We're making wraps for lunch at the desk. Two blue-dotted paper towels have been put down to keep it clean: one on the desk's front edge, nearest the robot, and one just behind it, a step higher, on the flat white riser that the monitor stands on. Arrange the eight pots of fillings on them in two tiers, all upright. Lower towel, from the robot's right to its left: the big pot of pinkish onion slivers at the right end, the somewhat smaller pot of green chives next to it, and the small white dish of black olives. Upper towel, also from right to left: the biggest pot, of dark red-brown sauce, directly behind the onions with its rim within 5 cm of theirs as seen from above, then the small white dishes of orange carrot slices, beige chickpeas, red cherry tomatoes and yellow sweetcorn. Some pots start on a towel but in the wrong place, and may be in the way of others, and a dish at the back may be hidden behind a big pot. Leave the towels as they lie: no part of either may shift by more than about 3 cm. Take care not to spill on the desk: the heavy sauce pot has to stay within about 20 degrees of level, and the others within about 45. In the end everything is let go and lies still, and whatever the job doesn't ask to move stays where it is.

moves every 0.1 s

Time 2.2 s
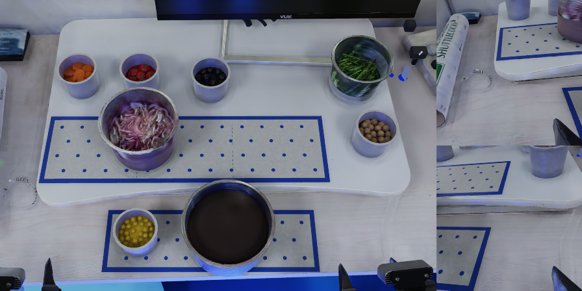C560 R562702312480532592598515516088 L422699310497527596600505502088

R494499502498500501460 L511499502499500499460
R487498503495500501460 L521498503497500497460
R484492506495502502468 L527493505497498495468
R484488508495503503488 L528489507498497493487
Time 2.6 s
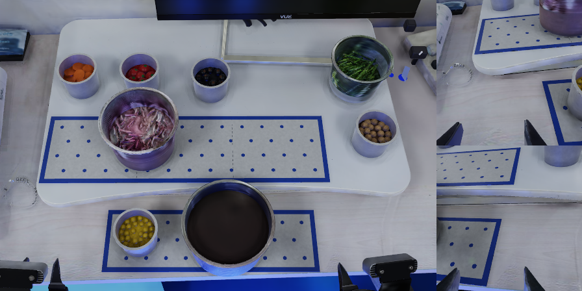C560 R556703313478541589597516517045 L432701311500535594600503498045

R484489508493504504500 L530490507497497492500
R482490508492504504500 L530490507497497490500
R481491508491503505500 L531490507496497489500
R481492508490503505500 L532491507495497489500
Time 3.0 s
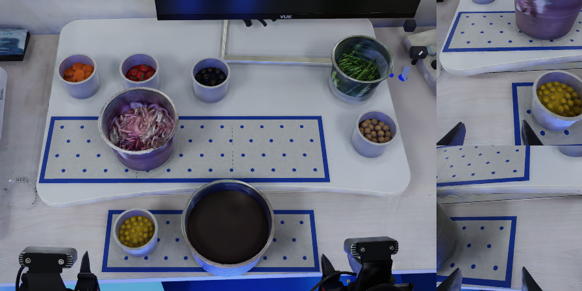C560 R548700315478551583597521513044 L445699313503542591600494499043

R480493507489502505500 L533492507494498489500
R481495506488502504500 L533493506494499489500
R480495505488502504500 L533494505493500490500
R479496504488501505500 L533495505493500491500
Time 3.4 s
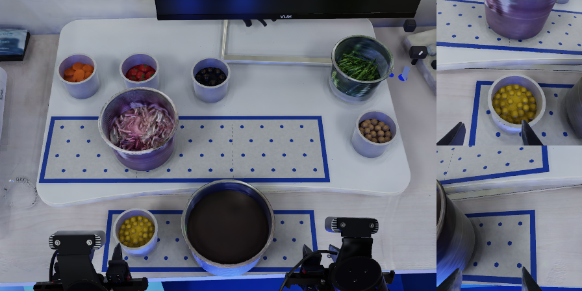C560 R540698318477562575596527508044 L458697316509549587599483500043

R479496504488500505500 L534496505493500491500
R479496504487500505500 L535497505492501491500
R478496504488500505500 L535497505492502491500
R479497503489500505500 L533497504493502491500
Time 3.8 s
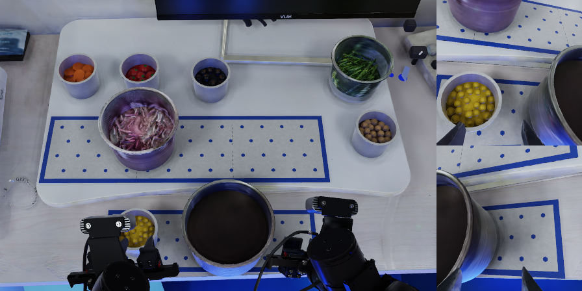C560 R533697320473570566595532504044 L470696318515555582597474500043

R487498501493500503500 L521497502496501494500
R490498501495500502500 L518497501497501496500
R490498501496500502500 L518497502497501496500
R490497501496500502500 L519497502497501496500
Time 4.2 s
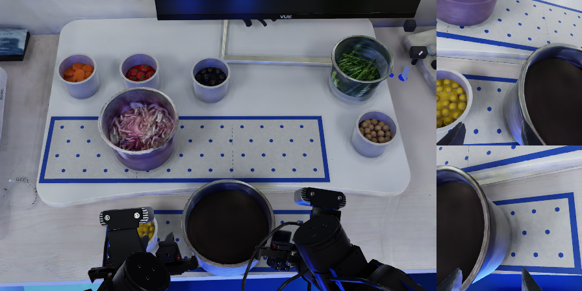C560 R528696320471575560594535501044 L479696319521559578595467500043

R492497501496500502500 L515497502497500497500
R493498501497500501500 L512498501498500498500
R494498501498500501500 L510498501
R494498501498500501500 L509498501499501498500
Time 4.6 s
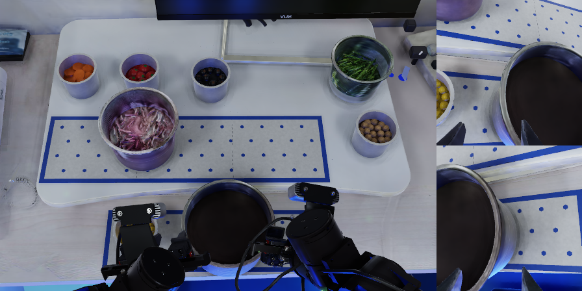C560 R526696321470576557593536500044 L483695320522560577594466500043

R495497501 L508497501
R495498500498500501500 L508497501499500498500
R495498500 L509497501
R496498500 L506497501
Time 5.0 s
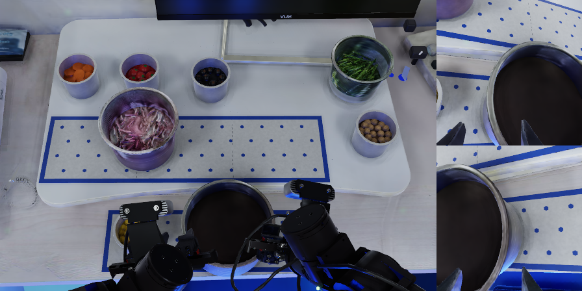C560 R524696321470577556593537500044 L486695320523561576593464500043

R498498500 L502498500
L500498500
L500498500
L500498500
hold
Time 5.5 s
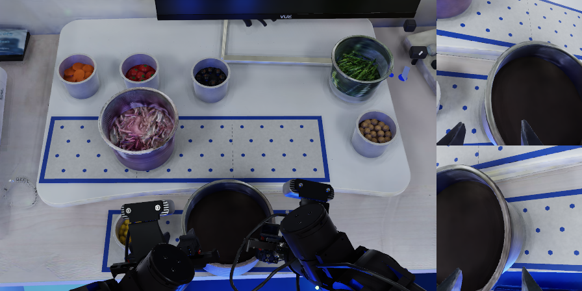C560 R524695321469577556593537499044 L487695320523561576593464500043

L500498500
L500498500
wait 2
R499507507 L502505508
R498513514 L504511515
R497517519 L506517519
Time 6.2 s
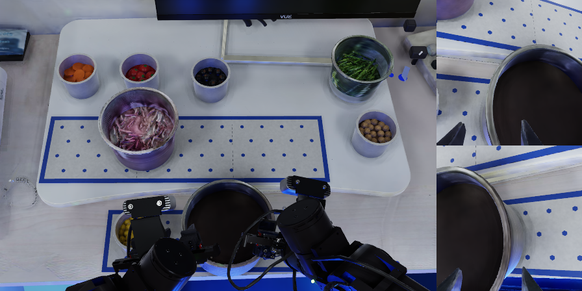C560 R523698324470578555593537498044 L487698324522561576593464502043

R497519520 L508518519
R496519514 L508518514
R495518509 L508518508
R495514505 L506515504
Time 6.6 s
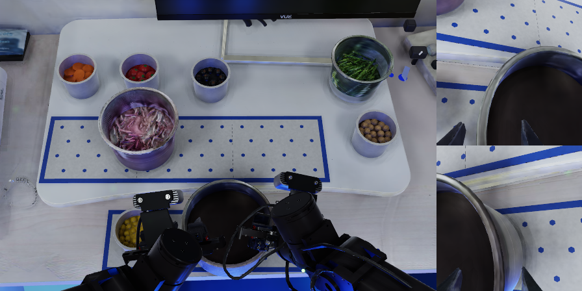C560 R522705329470578555593537498044 L489704328522561576593464501043

R496511504 L505513502
R498506502501499501460 L503508501500502499460
R499503501500499500460 L502504500500502499460
R500501501500499500472 L501502500500501500472
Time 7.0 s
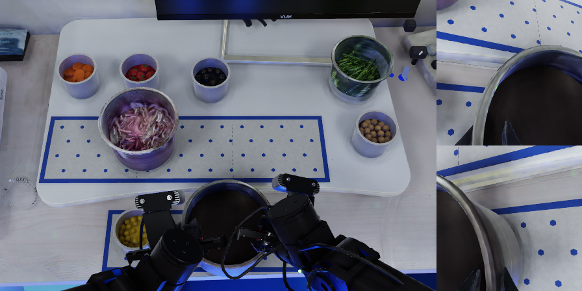C560 R522708329470578555593537497018 L490706329523560577593462502019

R498499502501498500484 L501504498499502501482
R498499501502498500484 L501504498499502501482
R498499501502498501484 L501504498499502501482
R499492502 L501497498
R498486501 L501490498
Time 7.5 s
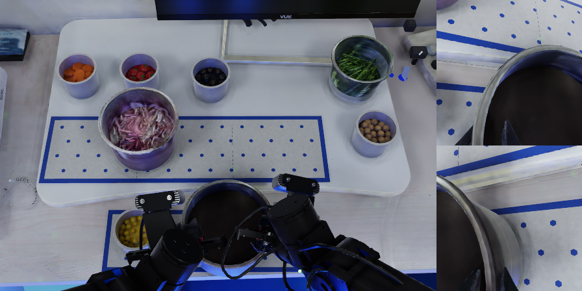C560 R522708329470578554593537497017 L490706329523560577593463502018

R498476500 L502481498
R499467502502499501485 L503471499500501500483
R499459505503500502486 L503463502502500498485
R498453509506501504487 L503458505504498497485
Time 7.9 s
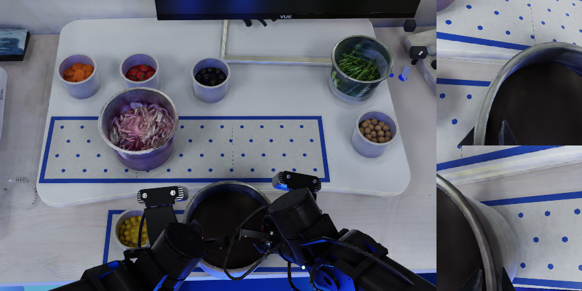C560 R523702327472582550594533498015 L490700327523564573594466500016

R498463510506501504487 L503468505504498497485
R497474509506501504490 L502479505504498497490
R496480509506501505490 L501485505504498497490
R495481509506501505490 L501485505504498497490
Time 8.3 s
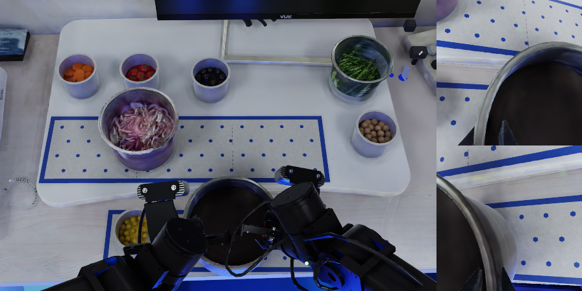C560 R523699327472582550594533498015 L491697327523564573594466500015

R495481509506501505490 L501485505504498497490
R495481509506501505490 L501485505504498497490
R496482509506501505490 L501487505504498497490
R496486508505501504490 L501491504503499497490
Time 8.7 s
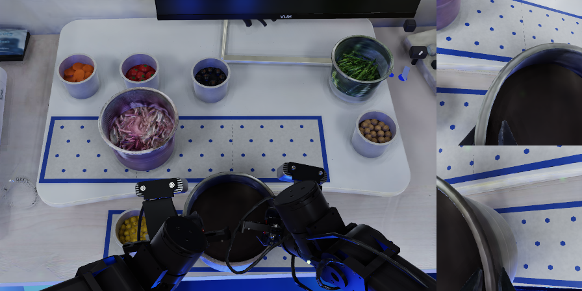C560 R523697328472580553594535498015 L491694328523562575594465500015

R495491505503500503490 L501496502
R496494503 L501498500
R496496501 L502500500
R496497501 L502500499
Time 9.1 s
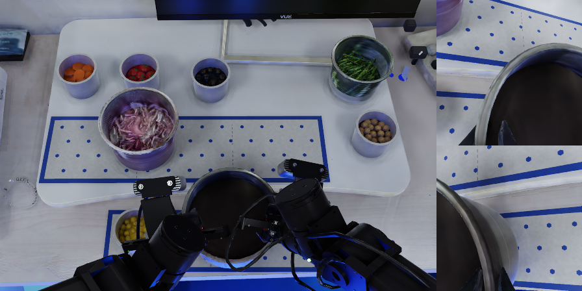C560 R523695329471579554594535498014 L490693329523561576593464501015

R497498501 L502501499
R497498501 L502501499
R497498500 L502501499
R497499500 L502501499
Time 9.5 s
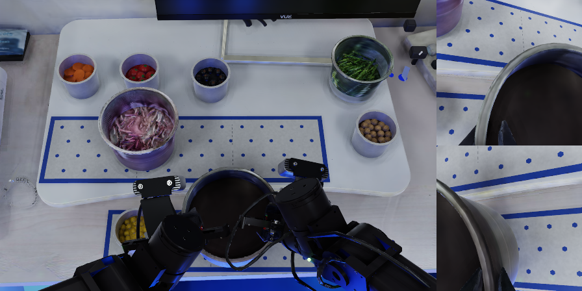C560 R523695329471579555593536498014 L490693329523560576593464501015

R498499500 L502501498
R498499500 L502501498
R498499500 L502501499
R498499500 L502501499
R498499499 L502501499
R498499499 L502501498
R498499500 L502501499
R502490501 L506491500
R507480503 L511481502
R514476510 L518477510
R518479516 L522480516
